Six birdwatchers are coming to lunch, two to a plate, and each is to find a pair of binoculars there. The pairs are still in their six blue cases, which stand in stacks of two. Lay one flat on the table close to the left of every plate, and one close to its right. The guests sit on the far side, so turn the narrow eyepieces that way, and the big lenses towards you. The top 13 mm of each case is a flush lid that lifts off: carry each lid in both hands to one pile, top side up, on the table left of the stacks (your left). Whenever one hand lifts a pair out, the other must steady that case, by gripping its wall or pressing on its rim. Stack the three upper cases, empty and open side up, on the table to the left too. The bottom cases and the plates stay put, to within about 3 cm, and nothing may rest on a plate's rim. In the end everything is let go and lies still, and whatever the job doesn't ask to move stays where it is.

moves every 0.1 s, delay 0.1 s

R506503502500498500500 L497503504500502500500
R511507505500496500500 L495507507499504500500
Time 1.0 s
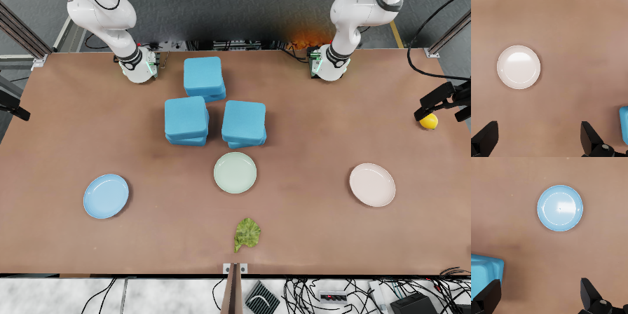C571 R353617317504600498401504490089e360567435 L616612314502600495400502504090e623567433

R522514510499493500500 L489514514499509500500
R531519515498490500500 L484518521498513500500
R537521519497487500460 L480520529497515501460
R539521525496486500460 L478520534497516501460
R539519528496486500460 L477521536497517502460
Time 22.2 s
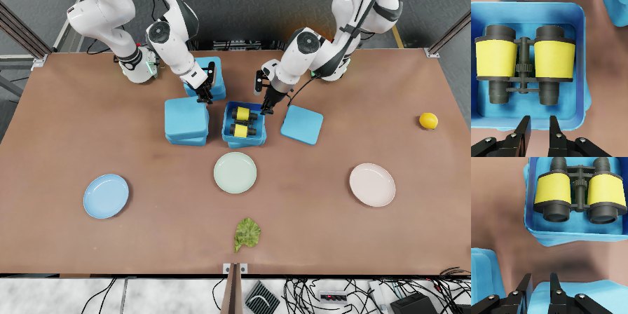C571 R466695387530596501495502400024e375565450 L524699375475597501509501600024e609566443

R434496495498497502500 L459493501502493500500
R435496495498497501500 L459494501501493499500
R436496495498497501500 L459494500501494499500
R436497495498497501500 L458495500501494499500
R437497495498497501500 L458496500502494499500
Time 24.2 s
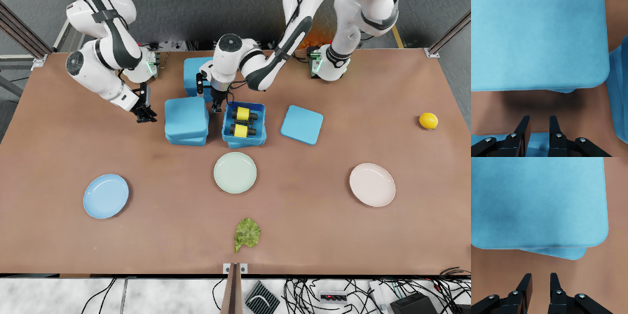C571 R404703370527596504512500401024e363564454 L470707381474597499490499600024e581584426

R507512506 L492499490498497500500
R507507506 L493495490498497500500
R508504505 L493495490499497499500
R507504504 L494496490499497499500
R507504504 L495497490499497499500
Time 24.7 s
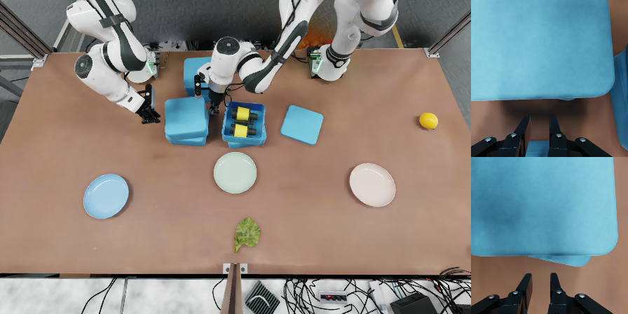C571 R406706371526596504513500401024e364564451 L467708381473596498490499600024e579586425

R507504504 L495498491499497498500
R507504503 L496498491499497498500
R508504503 L496498491499497498500
R505504502 L498498491499498498500
R503504502 L500497491499498498500
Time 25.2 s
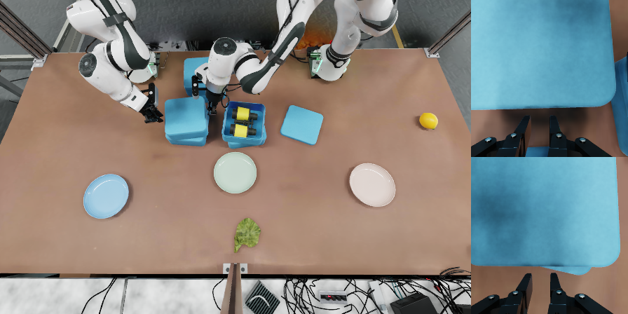C571 R410706372526596504515500401024e365564451 L465708381473596498490499600024e577587424

R501504501500503501500 L501497491499497498500
R500504500500503501500 L502497492499497498500
R499504500500503501500 L502497492499497498500
R499504500500503501500 L503497492499498498500
R499504501 L502497493
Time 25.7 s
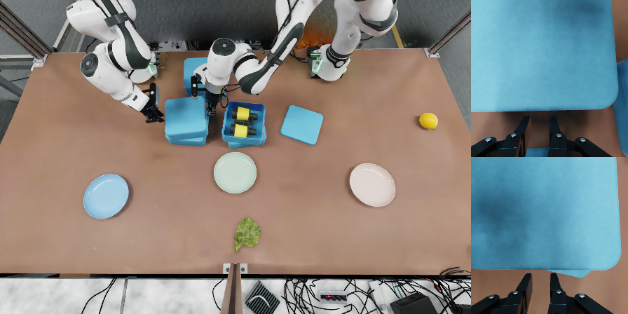C571 R410706372526596504514500401024e365564451 L465708380474596498489499599024e577588424

R499503501 L501497496
R499502501 L501499498
R498501501
R498500501
R498499501
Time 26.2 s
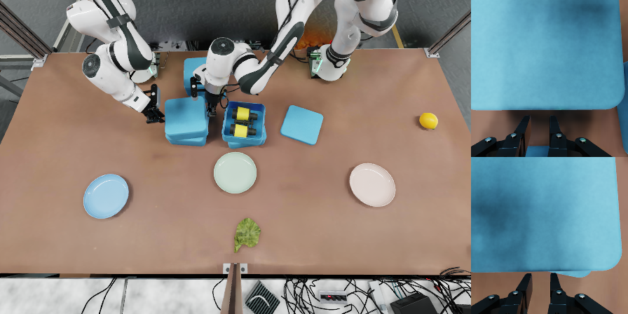C571 R410708372526597503512500401024e365564450 L465707378475597497488500599024e577588424

R498499501
R498499501
R498499501
R498499501
R498499501
R499499502
R499499502
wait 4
R504498502 L499500501
R510497503 L498501501500499500500
R515497503 L497501501
R518497503 L496501500
R519497503 L492500499
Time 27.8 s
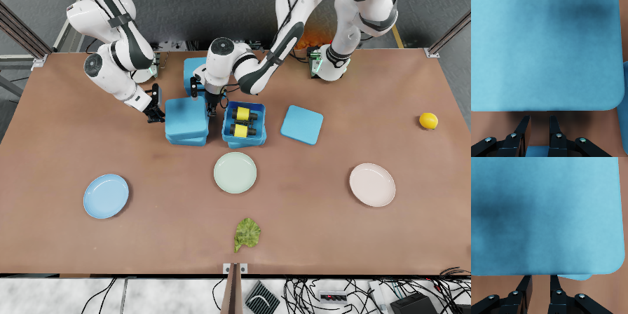C571 R412708373525597503513500401024e365564450 L465708379475597497488500599024e577588424

R520498503 L488500498
R516498502 L484499497
R514498502 L478498496
R511498501 L475498496
R509498501 L472498496499500503500
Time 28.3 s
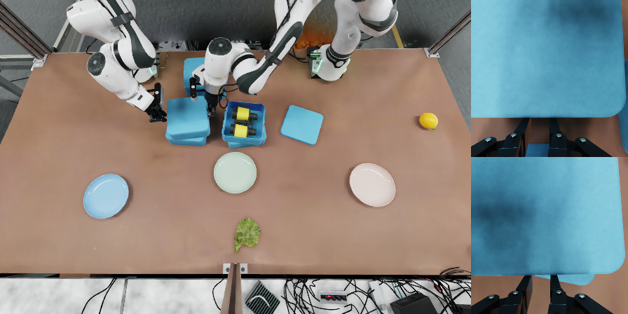C571 R414707373525597503512500401024e366564450 L465708379478597497487500599024e576588424

R510493501 L472493496499500504500
R510487501 L472487496499500505500
R512477502 L474477496499500506500
R515468502501501499500 L476467497499501506500
R526466504501503498500 L488465497499503506500
